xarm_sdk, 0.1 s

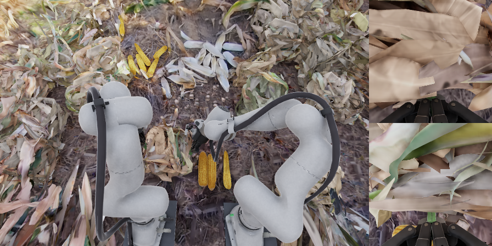R 350 36 119, -38 48 -79, 90 -2 -44, 0. L 368 300 141, -42 -51 -75, -88 3 47, 1. Camera -154 38 1245, 53 3 -85, 4 -100 -1
right.set_servo_cartesian([350.0, 36.1, 119.3, -150.7, -24.9, 75.2])
right.set_gripper_position(0)
left.set_servo_cartesian([367.7, 299.6, 141.3, 147.9, -27.8, -75.6])
left.set_gripper_position(5)

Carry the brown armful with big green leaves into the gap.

right.set_servo_cartesian([349.4, 61.5, 150.5, -150.0, -27.0, 72.9])
right.set_gripper_position(4)
left.set_servo_cartesian([357.5, 271.4, 163.8, 145.6, -29.4, -74.2])
left.set_gripper_position(1)
